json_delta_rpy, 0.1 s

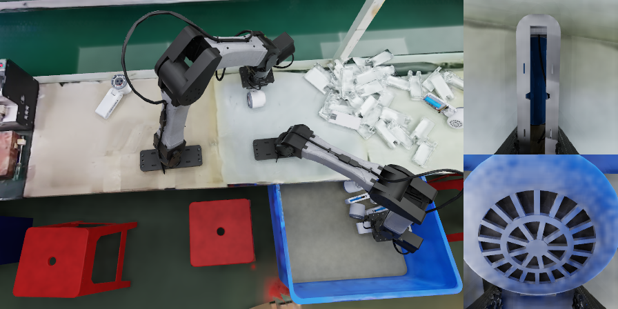R -283 -565 -238, 3 -35 -94, -100 -6 -1, 41. L 234 -110 37, 25 4 -97, 11 -99 -1, 20. Camera -247 12 859, 27 -3 -96, -10 -100 0

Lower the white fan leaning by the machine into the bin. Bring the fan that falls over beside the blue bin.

{"right": {"position": {"x": 0.5, "y": 0.2, "z": 0.5}, "grip": 0.00}, "left": {"grip": 0.00}}
